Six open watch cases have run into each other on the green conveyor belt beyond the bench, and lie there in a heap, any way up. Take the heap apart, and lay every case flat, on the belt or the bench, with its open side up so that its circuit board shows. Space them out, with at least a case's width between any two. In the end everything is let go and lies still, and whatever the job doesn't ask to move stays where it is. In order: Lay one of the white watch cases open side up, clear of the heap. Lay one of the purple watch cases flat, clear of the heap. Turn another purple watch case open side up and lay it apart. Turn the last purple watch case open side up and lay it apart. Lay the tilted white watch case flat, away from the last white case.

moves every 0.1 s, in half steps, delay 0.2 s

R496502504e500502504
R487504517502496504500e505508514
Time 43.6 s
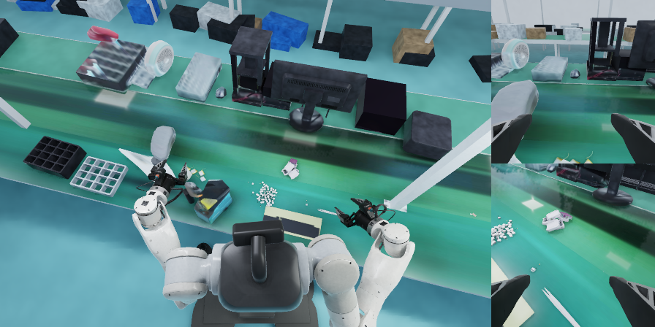C561 R599767353461556573588499548083e580749245 L422740391519528594598500480083e442764273

R470508536502490508500e510516529
R455512553503486512500e515524547
R438512568503482514500e518528561
R422512579503476514500e520528575
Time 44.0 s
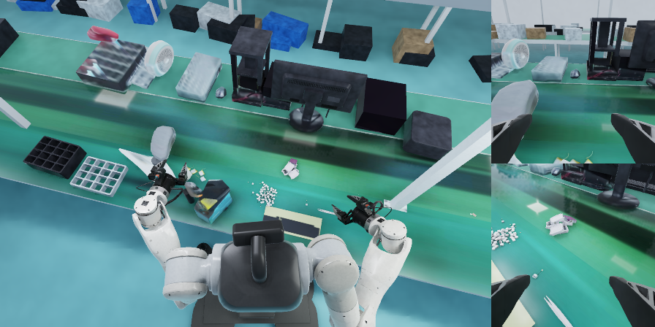C561 R593769360454553571585503553083e582751250 L422740391519528594598500480083e442764273

R411510587503472512500e523526589
R403508592502470508500e524522599
R397506590500466504500e524516607
R393504586498464500500e527506613
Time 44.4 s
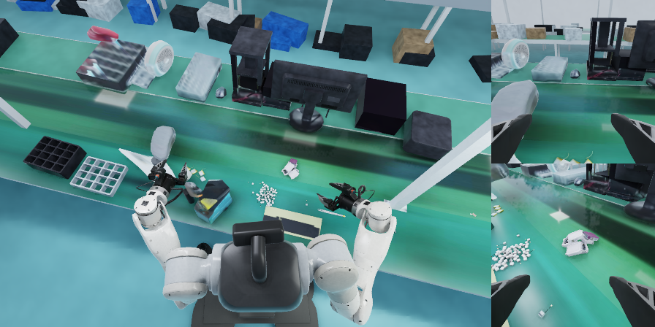C561 R576771376438547562574508567083e586755267 L422740391519528594598500480083e442764273

R398504580498464494500e527496615
R410506571495464488500e527484615
R426508564495468482500e527474613
R445512559493472476500e526464607
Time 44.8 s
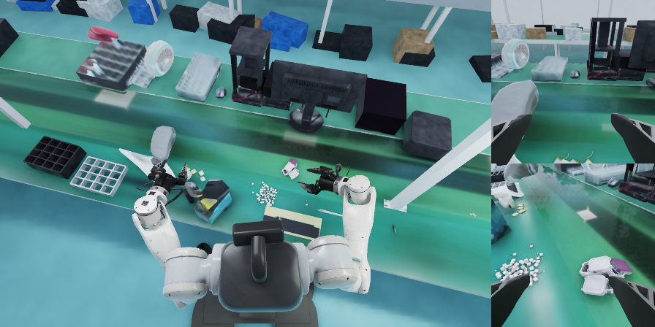C561 R556773392426551544555508583083e592755288 L422740391519528594598500480083e442764273

R469516554492476470500e526454599
R493516550492480468500e525448589
R515516545494486466500e522444577
R534514542494492466500e522444565
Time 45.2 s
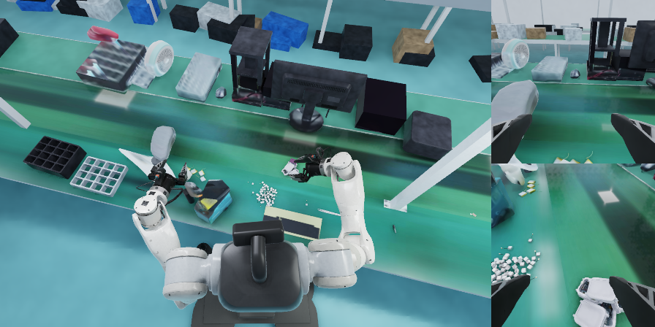C561 R549776403431567528540504591083e597747307 L422740391519528594598500480083e442764273

R546510537494496466500e519444555
R556506533494498468500e519446547
R558502529494500472500e516452537
R555500523497502478500e512462527
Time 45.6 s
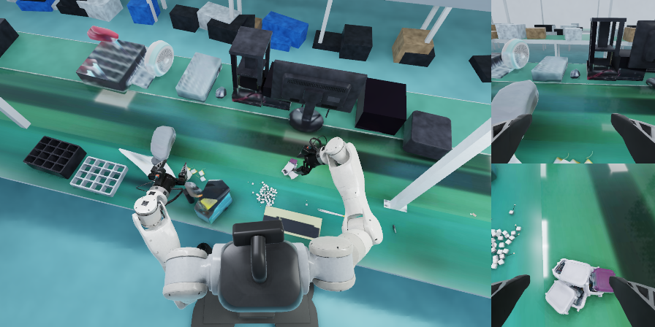C561 R557779410447582522537499593083e601737319 L422740391519528594598500480083e442764273

R543498516497502484500e509472518
R527500508497502490500e505484510
R510500503e502494504
hold
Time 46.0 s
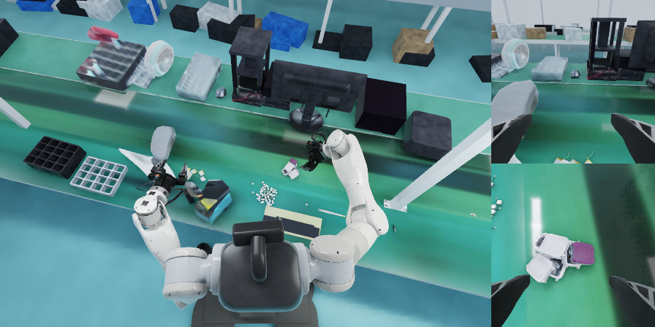C561 R566779414458588521538497593083e603731323 L422740391519528594598500480083e442764273

hold
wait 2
R498500500500498500500e500500502
R486504501502492498500e496498506
R468508500502484496500e491494515
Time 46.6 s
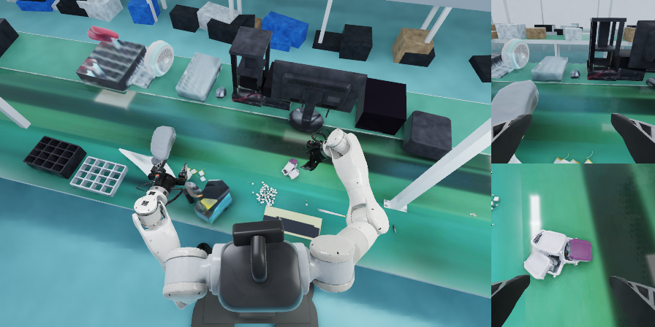C561 R566779414458589520538497593083e603730324 L422740391519528594598500480083e442764273

R448512499502476494500e485492523
R438512500502470492500e482488529
R430514498503466488500e478484535
R428514496505462486500e476478537
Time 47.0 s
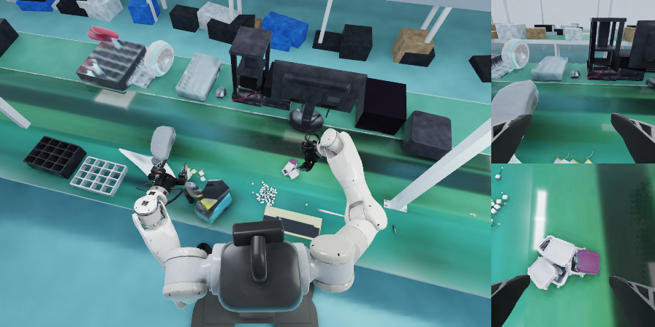C561 R558781413459590515523494597083e600728328 L422740391519528594598500480083e442764273

R428516494505456484500e472474542
R433516492505454482500e470468544
R441516491505452480500e468464544
R455516493505452476500e466460544
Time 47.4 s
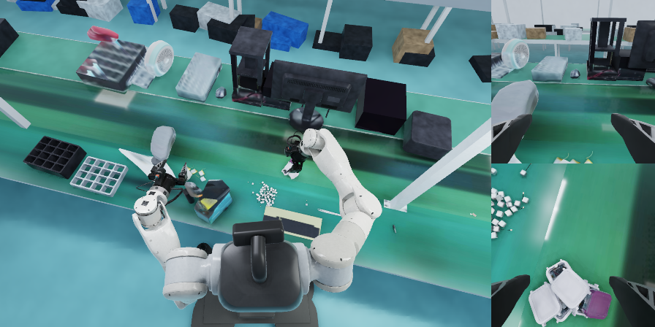C561 R544784412467594507492490599083e595723335 L422740391519528594598500480083e442764273

R468516494504454474500e466456542
R484512497504456472500e468452538
R500510500504458470500e470450534
R512504505504460470500e472450530
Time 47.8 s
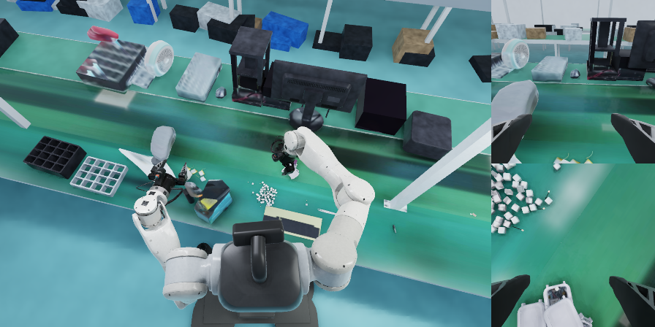C561 R537788410483599501458492590083e589715343 L422740391519528594598500480083e442764273

R523500509504464472500e473450526
R531496512504470472500e477452521
R539494514502474474500e479456517
R537490514501478478500e481462513
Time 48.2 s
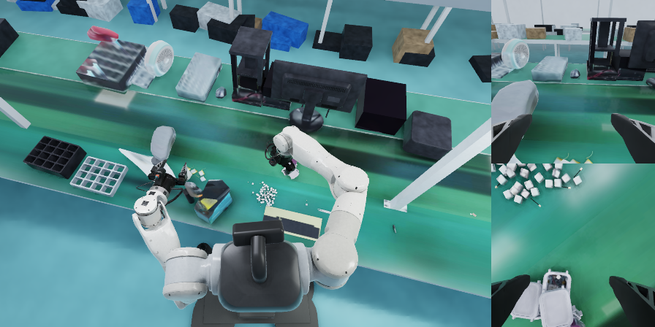C561 R541789411504600502436501577083e584706348 L422740391519528594598500480083e442764273

R535488516503484480500e484468509
R525490513503488486500e488476507
R514494507502492492500e492486504
R504496502e496496502
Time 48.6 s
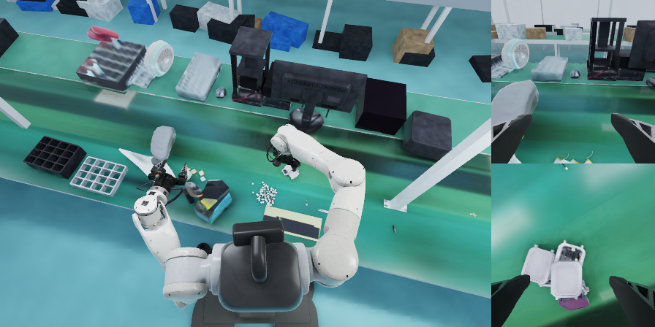C561 R548787413517598504427510568083e582700350 L422740391519528594598500480083e442764273

hold
hold
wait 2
R498502498500484498476
R498504498500466496476
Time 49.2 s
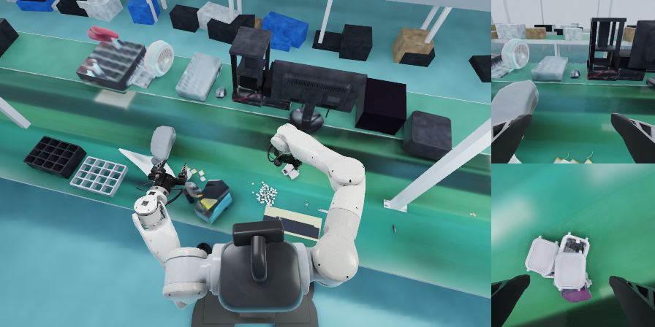C561 R549786414518598505427510567083e582698350 L422740391519528594598500480083e442764273

R500504498500462496486
R502502498500462496500
R502504498500462496500e508480498
R502504498500462494500e506478498
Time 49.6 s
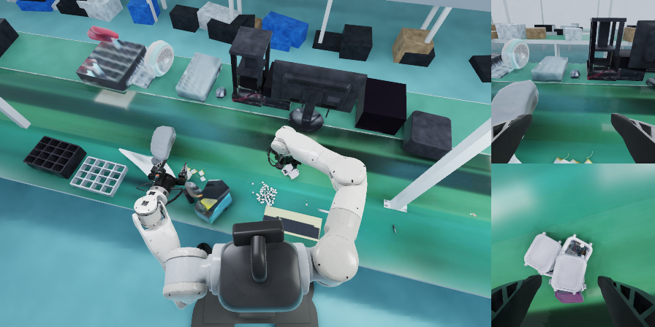C561 R548787413519598509412513546060e583697350 L422740391519528594598500480083e442764273

R506502500500462494500
R502504500500462496500
R504504500500462496500
R502506498500462496500
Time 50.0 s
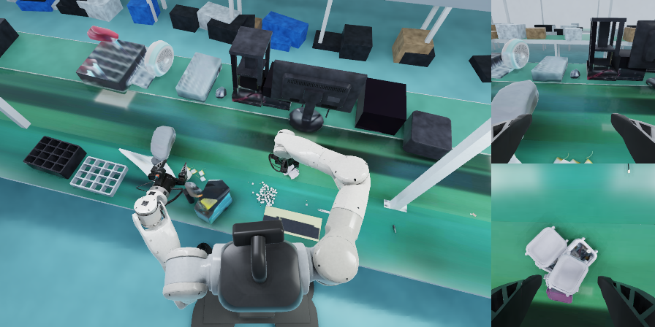C561 R548788413519597515403516519060e584694349 L422740391519528594598500480083e442764273

R502504500500462496500
R502506498500462496500
R502504500500462496500
R502506498500462494500
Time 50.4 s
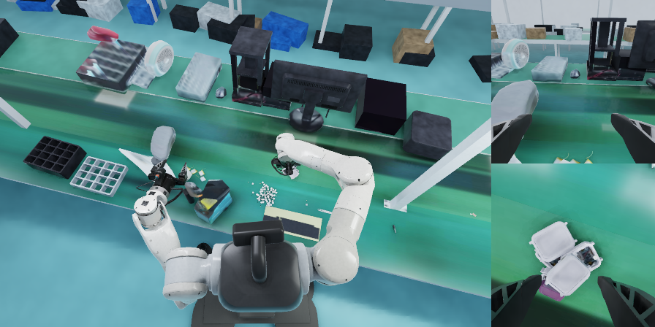C561 R548789414517596520402519491060e587693348 L422740391519528594598500480083e442764273

R502504500500462496500
R502506498500462496500
R504504500500462496500
R500506498498462496500e500476500
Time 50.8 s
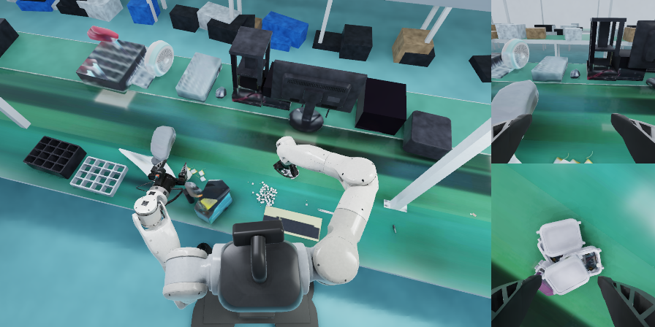C561 R549790414514596525410523464060e589692347 L422740391519528594598500480083e442764273

R502506500500464496500e496468500
R506502502502462494500
R504504500500462494500
R504504500498462494500
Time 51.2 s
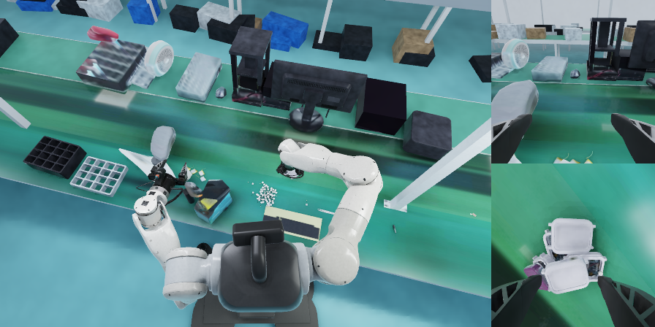C561 R548791414509595529424526440060e589689347 L422740391519528594598500480083e442764273

R504502500498478496500e488476503
Re488480505
hold
hold
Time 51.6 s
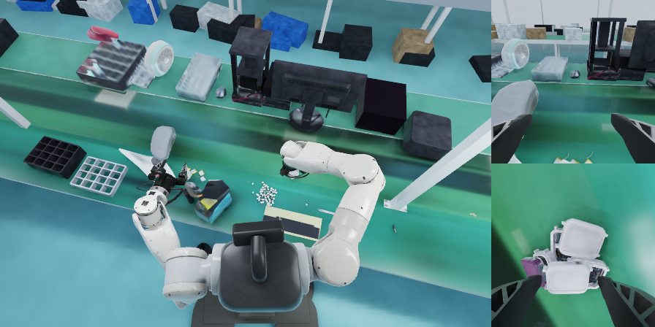C561 R548791414507595529436527428060e589686347 L422740391519528594598500480083e442764273

hold
hold
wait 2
R500512504 L510496501499512488469
R500522506 L520490505501522478469
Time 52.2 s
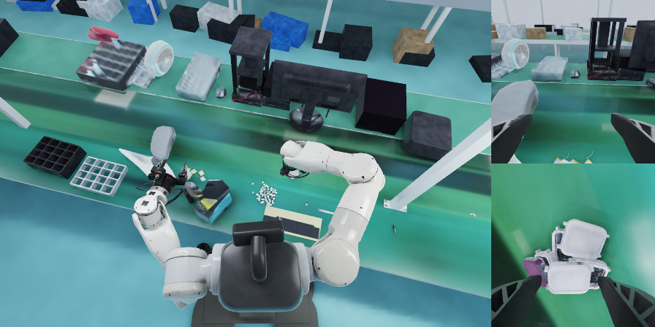C561 R549791414507595529436527428060e588686347 L422740391519528594598500480083e441764274

R504520502500500500476 L514490507501524476481
R504508500500500500476 L518492507499524474500
R502502500500500500486e484482505 L516494505497524474500
R502502500500500500492e482480507 L518494505497524476500
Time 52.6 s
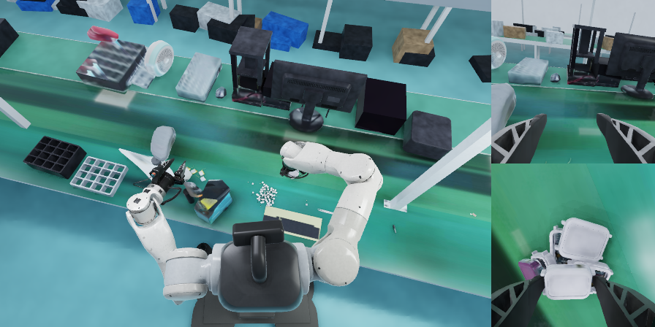C561 R549794415507595529436527428044e587686348 L428737392540523589592484463052e437763277

R502490502500500498492 L516494507497520476500
R500480500500500498492 L520494507495520476500
R490472503507498514490 L522496507495520478500e471488518
R488470503514494529490 L520496507495520478500
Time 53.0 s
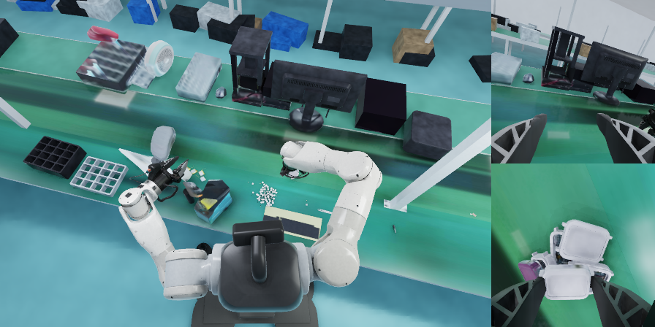C561 R549793415507595529436527428043e588684347 L432736393557517580580467450052e432761282

R492474498514492535490 L518500507493518478500
R488476497514492533490e550488465 L520498507491518478500
R488476497514492533490e542492468 L520498507491518480500
R488476497512492533490 L520498505491518482500e471484510
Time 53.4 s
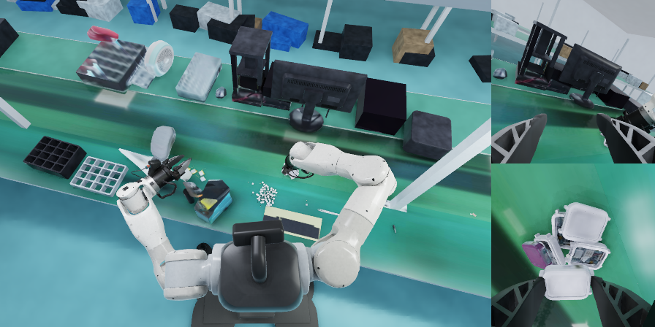C561 R546787416484591539434520427043e597682341 L436735394570510571566454441052e428759286

R490476497512494533490 L522500505491516482500e470484506
R486476497514494533490 L520504507489514483500
R486478497512492533490 L520504507487514483500
R486480497512492535490 L520502507487512485500
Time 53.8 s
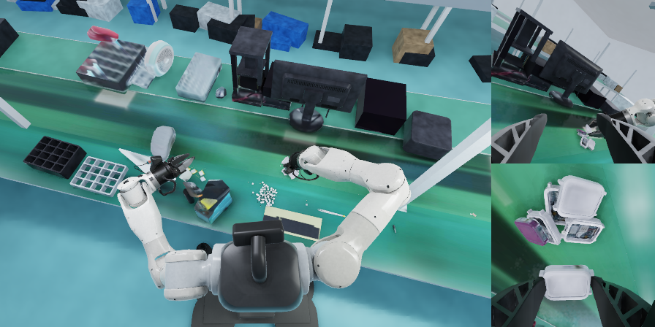C561 R543781416461580546434512425043e605684335 L441734395579505562552442438052e423756288

R488478501514492535490 L520504507487512485500
R488480499512492533490 L520508507485512487500
R488478501512494533490 L520508507485510487500
R488478501514494533490 L520510507485510489500
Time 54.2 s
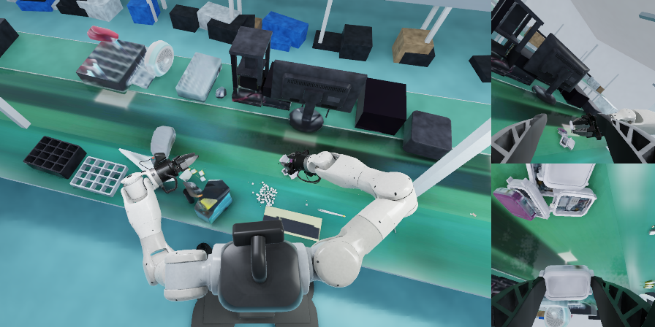C561 R540776416440563550438503422043e610688330 L446734396584500554539431439052e418753290

R488480499514494533490 L520512507483510489500
R488480499512492533490 L518508507483510491500e460466504
R488478501512492535490 L520510505481508491500
R488480503512494533490 L518512507482506493500
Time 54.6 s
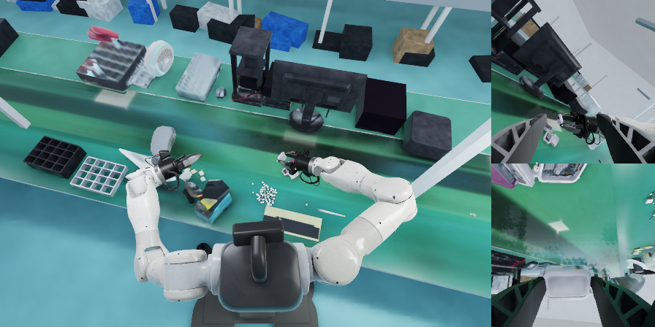C561 R537771416424540551442496418043e611694329 L450735397588498547528422444052e411748291

R492490500507496520490 L512510503490506497500
R492492500507496518490 L508508504490504497500
R488480503511494523490 L512508505488504495500e478476507
R488488499509494520490 L512510503488504497500
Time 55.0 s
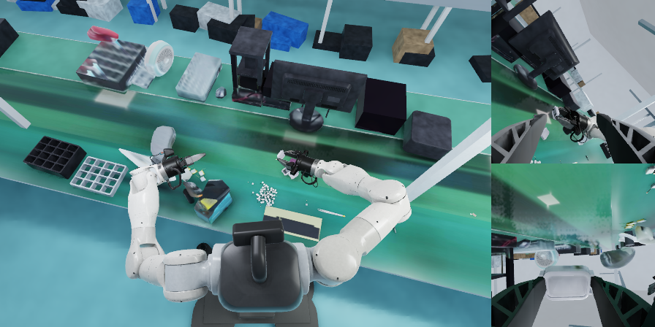C561 R536767417417522551446492416043e610700330 L453736398590498544522416451052e407743292

R492490500507496518490 L510508503488504499500
R490486501507496520490 L512506503488504497500e482476509
R490488501507496520490 L510508505490504499500
R490490501507496516490 L506510504490502499500
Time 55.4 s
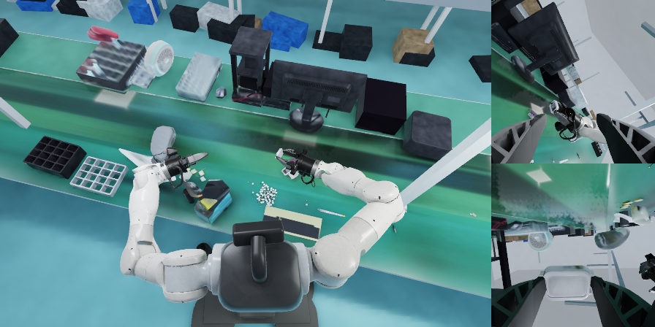C561 R534764416413507549451490414043e608705332 L456737398591499541518411458052e404740294

R492490502507498514490 L508506504490502499500
R492488502507498514490 L506508502492502500500
R492492500505496512490 L506506504492502498500
R492492500505496512490 L506506504492502498500e486478505
